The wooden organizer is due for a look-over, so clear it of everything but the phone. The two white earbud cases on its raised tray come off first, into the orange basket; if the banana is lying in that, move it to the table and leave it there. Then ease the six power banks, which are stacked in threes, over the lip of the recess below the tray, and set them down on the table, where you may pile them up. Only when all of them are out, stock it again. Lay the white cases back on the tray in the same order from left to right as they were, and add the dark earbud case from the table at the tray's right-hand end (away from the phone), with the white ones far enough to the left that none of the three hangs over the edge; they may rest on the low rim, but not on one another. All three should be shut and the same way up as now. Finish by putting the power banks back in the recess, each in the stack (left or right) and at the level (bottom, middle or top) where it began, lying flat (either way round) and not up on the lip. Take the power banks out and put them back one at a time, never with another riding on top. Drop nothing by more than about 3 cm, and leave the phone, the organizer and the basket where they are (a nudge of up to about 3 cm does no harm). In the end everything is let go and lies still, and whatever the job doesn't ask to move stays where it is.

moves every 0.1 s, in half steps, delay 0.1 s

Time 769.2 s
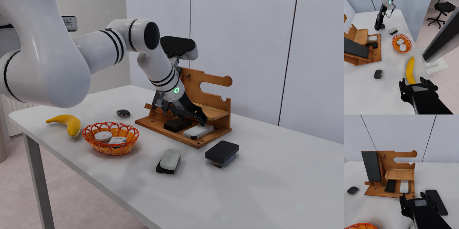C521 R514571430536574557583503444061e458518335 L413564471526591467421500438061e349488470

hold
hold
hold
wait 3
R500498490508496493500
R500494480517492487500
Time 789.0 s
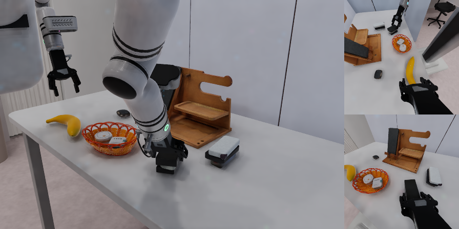C521 R497581398514577562597500478061e500482305 L413564471526591467421500438061e349488470

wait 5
R496480483
R491458465
R484452470498490498500
R474456486498482498500
R460468516500476500495
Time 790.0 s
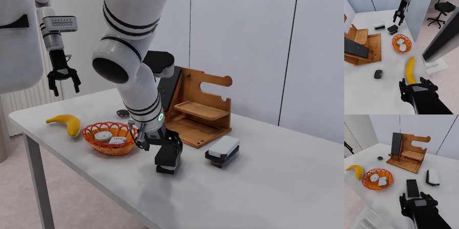C521 R492572394509577564599501485061e501477303 L413564471526591467421500438061e349488470

R454480535500470500495
R468486534500478498500
R470488536500478498500
R456492542500472500500e528502549
R465490540502478498500e517506534
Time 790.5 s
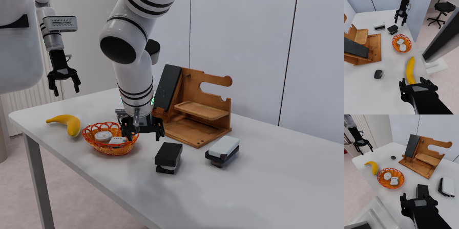C521 R482569401496577563600500506057e509473312 L413564471526591467421500438061e349488470

R463496539502480502500
R452500543500472500500
R465496542502478500500
R461500541502478500500
R454508541500472500500e513508564
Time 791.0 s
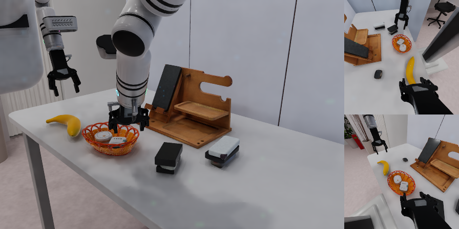C521 R471570410482577561596500527057e515474327 L413564471526591467421500438061e349488470

R459500540502476500500e508508551
R466502534501484504500
R467506530502482500500
R469504528502482500500
R473502523500486500500
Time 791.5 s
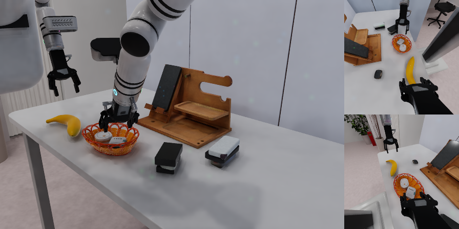C521 R462571418471577557589500545057e516475339 L413564471526591467421500438061e349488470

R484502517500490500500
R485502515502492500500
R489502512500494500500e497506512
R485500511500494500500
R489500512499498504500
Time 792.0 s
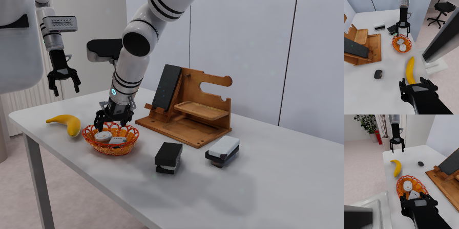C521 R458572422467577555586500551057e516475346 L413564471526591467421500438061e349488470

R490502510500494502500
R490502508500494500500
R490500510
R495500505
hold
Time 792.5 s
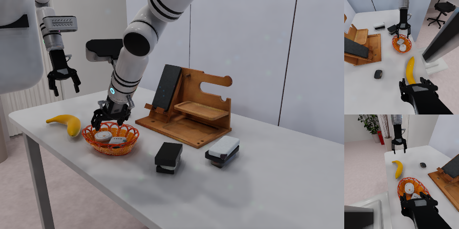C521 R456572424465577554584500555057e516475350 L413564471526591467421500438061e349488470

hold
hold
R491520512
R482538525
R480526518
R478520516
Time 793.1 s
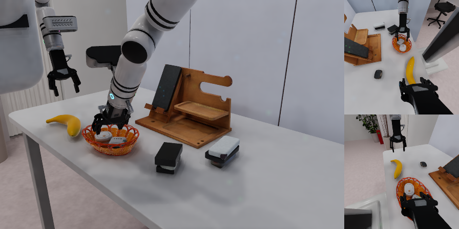C521 R455577427465577554584500554057e514479352 L413564471526591467421500438061e349488470

R484524519
R482524519
R483518513
R487514512e487522501
R490512510e490520498
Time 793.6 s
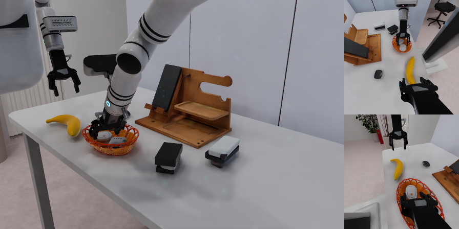C521 R452582430465577554584499555057e511484356 L413564471526591467421500438061e349488470

R491510506
R492510507
R494508509
R494504507
R494504507
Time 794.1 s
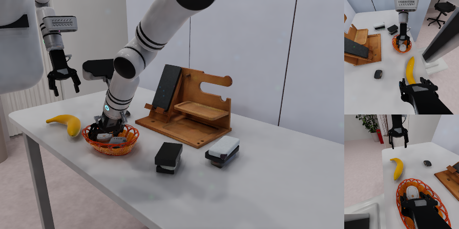C521 R451585432465577553584500554057e508488357 L413564471526591467421500438061e349488470

R494506507
R495504503502498500478
R496500501502498500478
R500500500500500500487
R500500500500500500487
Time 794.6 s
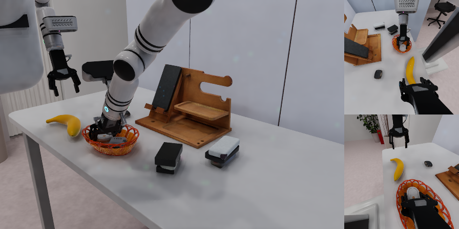C521 R450586433465576554584500555049e508488357 L413564471526591467421500438061e349488470

R500500500500500500487
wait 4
R500470500
R500440500
R524430513500512500490
R547438520500524498490
R559456523500532498490e506510454
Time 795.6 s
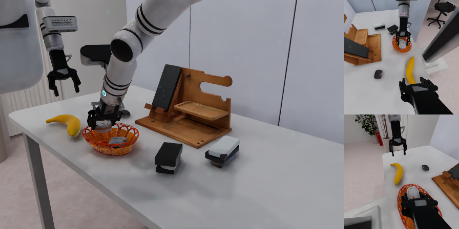C521 R451575434467576556586501550049e511484356 L413564471526591467421500438061e349488470

R559474521498536498490e494528452
R558488514496540499490
R549486519500536502490
R551486521500536502490
R552486523500536500490
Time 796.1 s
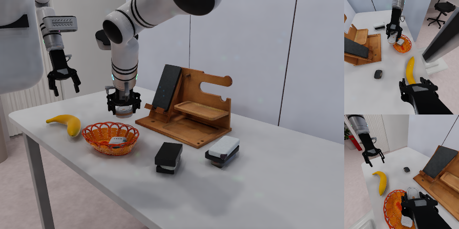C521 R466568441487577563598500520049e509489348 L413564471526591467421500438061e349488470

R548484525500536500490
R548484525500536500490
R549484527502536500490
R551486527502536500490
R553488528500536500490
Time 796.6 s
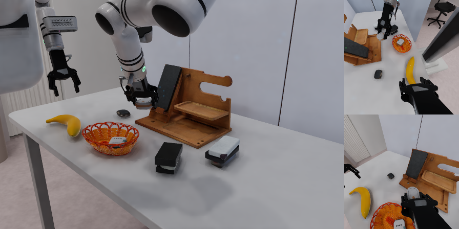C521 R481564447509577564599500485049e504496350 L413564471526591467421500438061e349488470

R553488532500534500490
R556490536500534500490
R557492539500534500490
R531494525500520498490
R525500526502514500490
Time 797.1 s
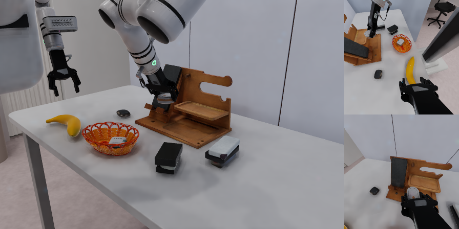C521 R496562455529577557590500456049e499499360 L413564471526591467421500438061e349488470

R535504528502518500490
R537502528500518500490
R523502525500514500490
R513498515502508500490
R509500514502504500490
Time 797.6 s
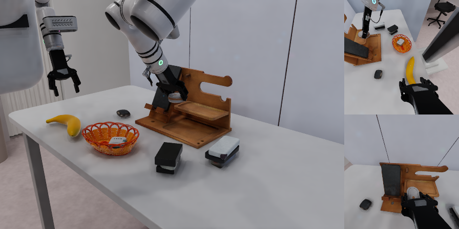C521 R504564460537577553582500443049e495498366 L413564471526591467421500438061e349488470

R516502514500506500490
R514500513500506500490
R507500514502504500490
R508500512502504500490
R508500510502504500490
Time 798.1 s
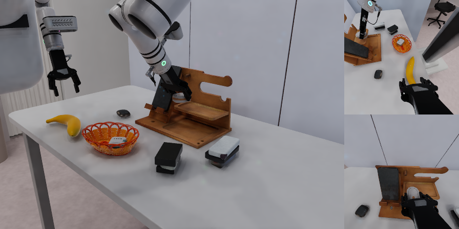C521 R508565462539577551579499439049e494498370 L413564471526591467421500438061e349488470

R508498512502504500490
R508500510500504500490e503486517
R504498509e507484514
R505494505
R505494503
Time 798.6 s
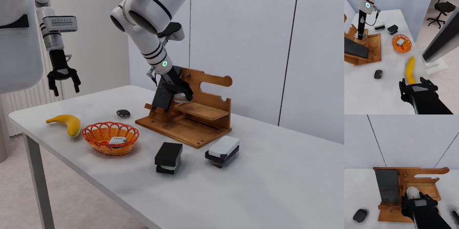C521 R509565464540577550578500437049e494496372 L413564471526591467421500438061e349488470

hold
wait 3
R510508510
R519516518
R513514517
R504510517
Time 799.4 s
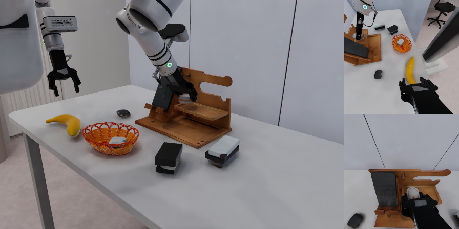C521 R513567466541576550578499437049e494495373 L413564471526591467421500438061e349488470

R505510515
R503508513
R502506511
R498508508
R497512505
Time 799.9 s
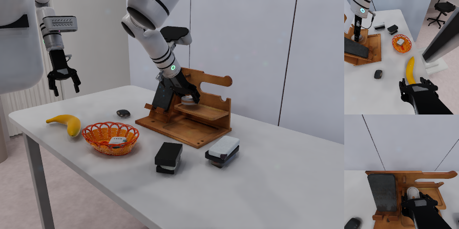C521 R515569469541576550578499437049e493495376 L413564471526591467421500438061e349488470

R496512507e500492510
R496510507e502490511
R499502506502500500514
R500500500502502500506
R500500500
